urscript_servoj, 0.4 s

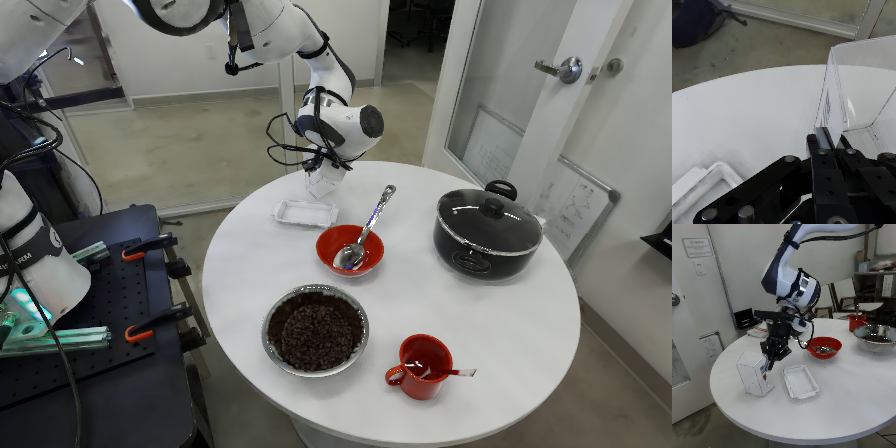R joints 4 55 9 -92 55 131 46, 617 268 100, -11 71 -69, 98 18 2, 3. Camera 260 -578 658, 36 68 -64, 90 -44 3
servoj([0.0697, 0.9536, 0.1484, -1.6085, 0.9570, 2.2908, 0.7991])
rq_move(247)

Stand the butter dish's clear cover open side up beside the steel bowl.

servoj([0.0746, 0.9237, 0.1404, -1.6296, 0.9506, 2.2858, 0.8145])
rq_move(254)
